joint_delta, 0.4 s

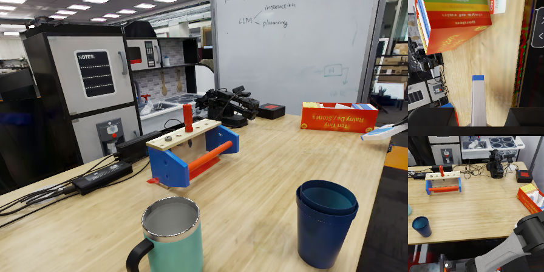R joints -82 128 72 -26 -59 15, 197 -326 77, 86 4 -51, -51 6 -86, 17. Camera 238 587 342, 61 -71 -36, -77 -64 -5

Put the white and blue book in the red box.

R498477517493493488483
